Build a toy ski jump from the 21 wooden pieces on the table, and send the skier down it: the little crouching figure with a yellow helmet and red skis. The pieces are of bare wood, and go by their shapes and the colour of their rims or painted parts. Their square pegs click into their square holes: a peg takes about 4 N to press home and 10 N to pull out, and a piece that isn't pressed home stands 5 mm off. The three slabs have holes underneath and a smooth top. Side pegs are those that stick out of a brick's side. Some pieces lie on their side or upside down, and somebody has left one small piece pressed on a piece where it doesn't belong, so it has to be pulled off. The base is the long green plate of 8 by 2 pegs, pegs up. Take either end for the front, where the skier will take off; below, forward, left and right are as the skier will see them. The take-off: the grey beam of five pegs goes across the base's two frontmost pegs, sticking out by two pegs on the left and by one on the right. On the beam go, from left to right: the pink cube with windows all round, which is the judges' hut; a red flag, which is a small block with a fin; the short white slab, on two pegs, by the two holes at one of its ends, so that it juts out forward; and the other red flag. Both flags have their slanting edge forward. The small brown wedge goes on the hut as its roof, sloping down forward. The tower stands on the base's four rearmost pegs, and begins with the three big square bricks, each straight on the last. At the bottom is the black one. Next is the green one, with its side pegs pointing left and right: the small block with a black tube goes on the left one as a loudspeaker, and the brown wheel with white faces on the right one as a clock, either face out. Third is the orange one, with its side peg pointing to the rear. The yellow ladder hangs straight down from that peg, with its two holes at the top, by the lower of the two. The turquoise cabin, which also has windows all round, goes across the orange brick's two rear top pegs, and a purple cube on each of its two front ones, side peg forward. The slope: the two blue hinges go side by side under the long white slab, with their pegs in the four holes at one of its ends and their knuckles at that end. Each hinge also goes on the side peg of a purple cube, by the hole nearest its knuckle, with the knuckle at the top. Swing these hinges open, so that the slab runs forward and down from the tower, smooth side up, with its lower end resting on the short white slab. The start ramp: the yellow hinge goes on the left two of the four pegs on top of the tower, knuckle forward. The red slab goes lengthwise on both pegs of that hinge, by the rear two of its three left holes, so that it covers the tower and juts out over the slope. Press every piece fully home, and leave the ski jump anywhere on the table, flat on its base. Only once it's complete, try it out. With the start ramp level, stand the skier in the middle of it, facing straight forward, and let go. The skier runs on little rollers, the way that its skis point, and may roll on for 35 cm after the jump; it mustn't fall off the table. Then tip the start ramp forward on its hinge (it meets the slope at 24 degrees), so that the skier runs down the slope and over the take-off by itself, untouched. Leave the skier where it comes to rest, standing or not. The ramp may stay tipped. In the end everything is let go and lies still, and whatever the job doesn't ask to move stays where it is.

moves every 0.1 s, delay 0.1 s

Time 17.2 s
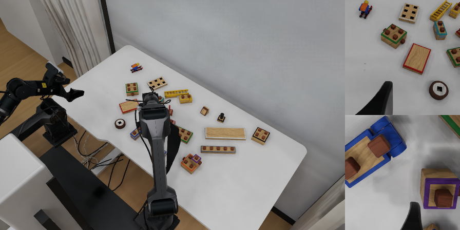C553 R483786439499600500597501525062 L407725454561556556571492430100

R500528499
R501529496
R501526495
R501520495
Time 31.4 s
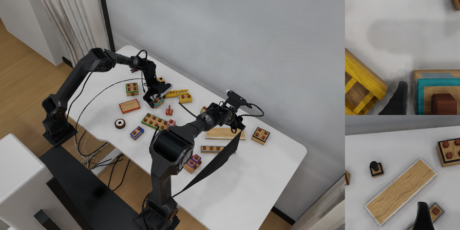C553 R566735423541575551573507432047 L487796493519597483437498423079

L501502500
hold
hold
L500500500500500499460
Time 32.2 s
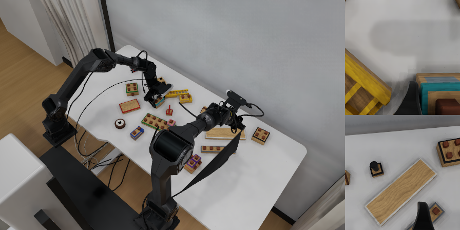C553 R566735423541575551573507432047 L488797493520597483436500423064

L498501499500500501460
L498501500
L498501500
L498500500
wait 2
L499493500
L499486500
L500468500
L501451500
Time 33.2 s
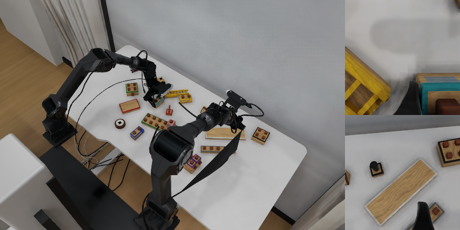C553 R566735423541575551573507432047 L487796493519597484436500423064

L506439487502507500490
L513433475505514500490
L521443454509525501490
L525456440512532502490
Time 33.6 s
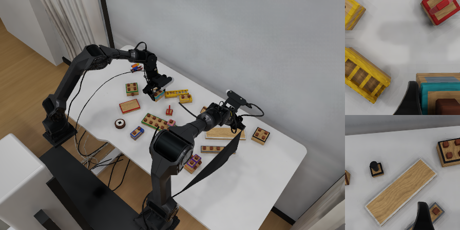C553 R566735423541575551573507432047 L489779489517598486429502430064

L526469431514536502490
L525474429515537501490
L525476429515535499490
L526475428515534497490
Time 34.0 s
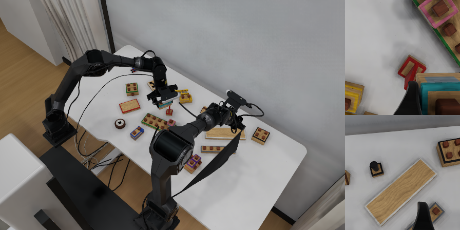C553 R566735423541575551573507432047 L497770466510599495407507463064

L527476426514530495490
L527476424512527493490
L529477422508518491490
L531479421504511489490
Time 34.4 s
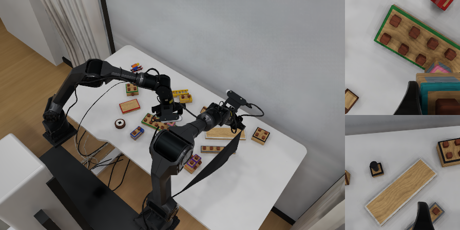C553 R566735423541575551573507432047 L506764440515599506401515500064

L535486426495495489490
L537491430488483489490
L536497446481470492490
L534502457476463494490
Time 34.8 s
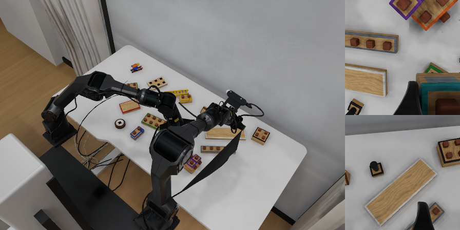C553 R566735423541575551573507432047 L518761416527596504404527495064

L528510471472459499490
L523515480471458502490
L512526491474460508490
L502535499477463512490
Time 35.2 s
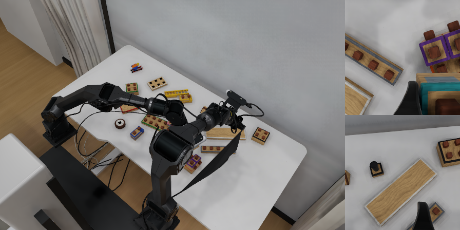C553 R566735423541575551573507432047 L526767406529595491417521449064

L493539503485475513490
L489538503492486511490
L492529501496494506490
L496522499497498503490
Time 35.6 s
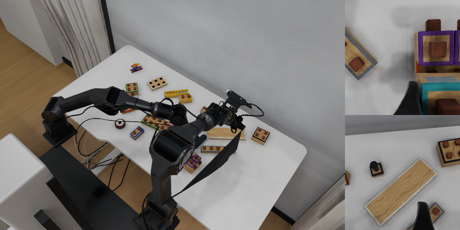C553 R566735423541575551573507432047 L523780407520597485432502427064

L502511498497498499490
L505502499498498498490
L505498499498499498490
L505496500
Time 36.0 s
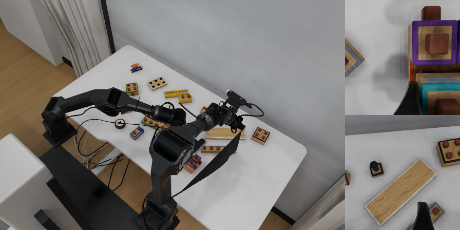C553 R566735423541575551573507432047 L522785407517597484433500426064

L505495500
L505495500
L505496500
L504496499
L503497500
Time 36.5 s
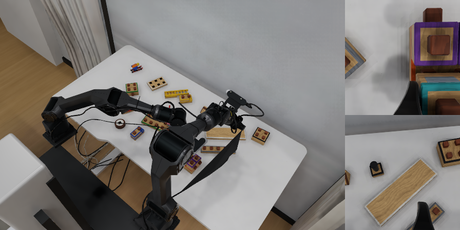C553 R566735423541575551573507432047 L522785407518597483433499425064

L502499500
hold
hold
hold
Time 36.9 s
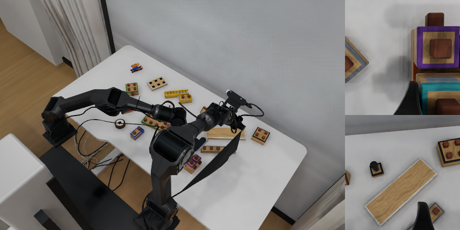C553 R566735423541575551573507432047 L523784407519597483434500425064

hold
L502502497
L505503495
L503504495
L498504496
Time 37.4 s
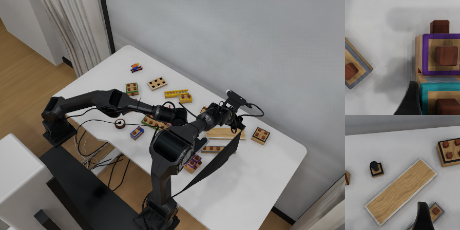C553 R566735423541575551573507432047 L525784407521596483434501425064

L497503497
L496502497
L496501497
L496501497
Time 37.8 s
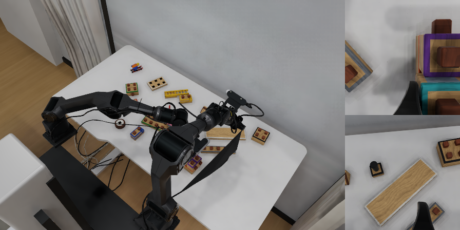C553 R566735423541575551573507432047 L525785406520596483434500425064

L496501497
L496501497
L497500498
L497501498
L498500500
hold
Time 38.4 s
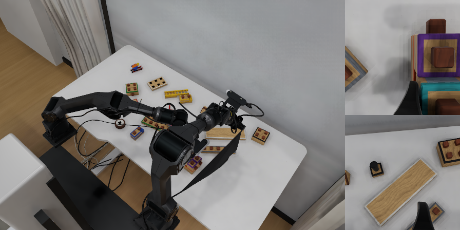C553 R566735423541575551573507432047 L525785405519597482433500425064

hold
hold
L500500500
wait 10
L502501500
L502503500
L501506500
L500508500
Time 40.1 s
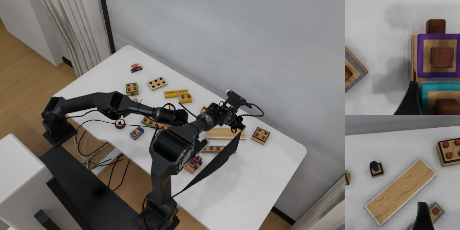C553 R566735423541575551573507432047 L525786405519597483433500426064

L500507500
L501504500
L501503500
L501503500
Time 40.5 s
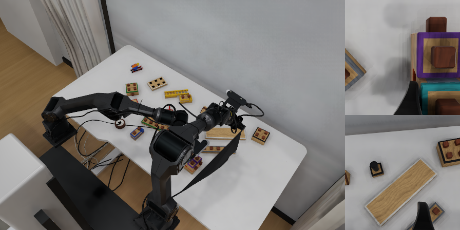C553 R566735423541575551573507432047 L524787405518597483433499426064

L501503500
L501503500
L500503500
L500503500
L500502500
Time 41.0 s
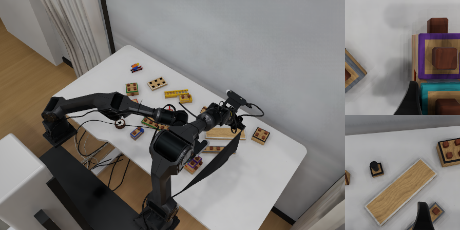C553 R566735423541575551573507432047 L525787405519597483433500425064

hold
hold
L493514502501500503490
L487528503502500506490
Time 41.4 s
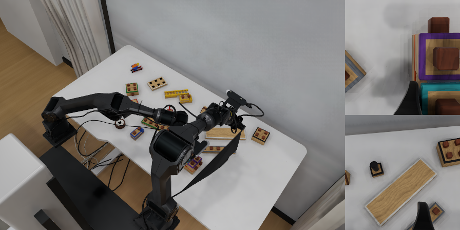C553 R566735423541575551573507432047 L525788405519597483433500425064

L482536505502501509490
L476544506503501512490
L472548507504501513490
L469552508504501515490
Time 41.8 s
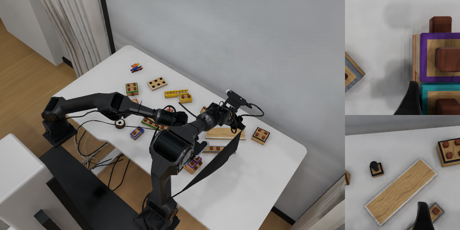C553 R566735423541575551573507432047 L525789405519597483434500425064

L468552508504501515490
L466554508504501516490
L467554508504501516490
L468552508504501515490
L479535505502501510490
L491516502501500505490
L497506501500500502490
L501497500500500499490
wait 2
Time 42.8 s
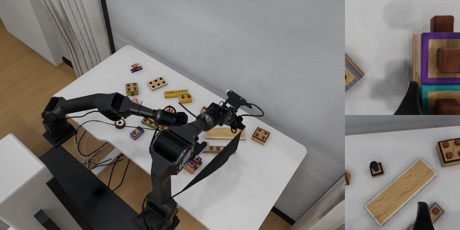C553 R566735423541575551573507432047 L525789405519597483434500425064

hold
hold
L499494500
L500488500
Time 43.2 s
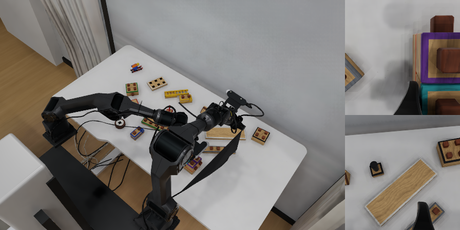C553 R566735423541575551573507432047 L524789405519597483434500425064

L505474497500502497490
L510459494499504493490
L498456483499516492490
L485459474500528492490
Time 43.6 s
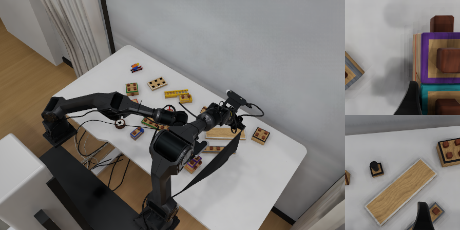C553 R566735423541575551573507432047 L524785405519597483432501427064

L467475471500534497490
L457491472501533501490
L463508480500525503490
L473517488500517502490
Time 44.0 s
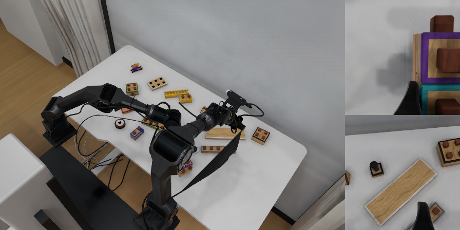C553 R566735423541575551573507432047 L513780397512597478411501454064

L489515494499509500490
L498510497498504498490
L504502497498501498490
L504499497
